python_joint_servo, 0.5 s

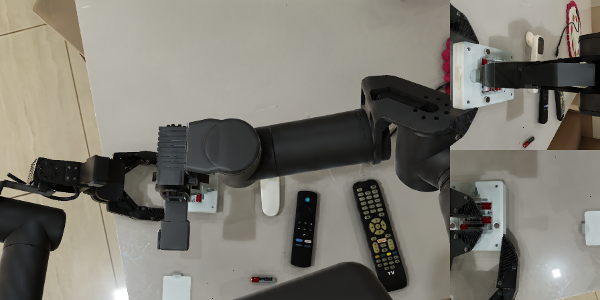R joints -63 -14 91 -97 30 11 85, 330 85 42, -1 0 -100, 27 96 0, 16. L joints -18 32 -32 -66 9 -23 -84, 334 97 14, -26 -87 -42, -96 28 0, 82. Camera 157 44 1074, 21 -5 -98, -23 -97 0
right.servo_j([-1.094, -0.252, 1.591, -1.686, 0.522, 0.187, 1.476])
right.gripper.move(0.016)
left.servo_j([-0.321, 0.553, -0.553, -1.153, 0.152, -0.398, -1.459])
left.gripper.move(0.082)

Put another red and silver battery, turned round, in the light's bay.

right.servo_j([-1.131, -0.257, 1.605, -1.712, 0.488, 0.210, 1.479])
left.gripper.move(0.041)
